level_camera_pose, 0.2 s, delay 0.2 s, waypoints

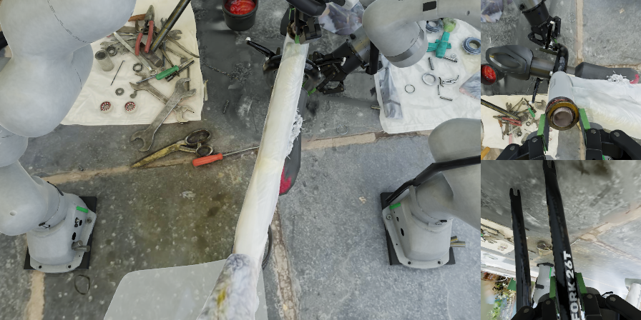R 177 996 601, -71 64 -29, 59 31 -75, 26. L 101 610 500, 3 98 18, 20 17 -96, 42. Camera 1147, -1 93 36, 100 1 0
R544749400429564471559531425026 L525653375503598518520517404042

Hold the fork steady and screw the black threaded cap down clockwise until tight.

R544749400429564471559531426000 L525653375503598518463518409002
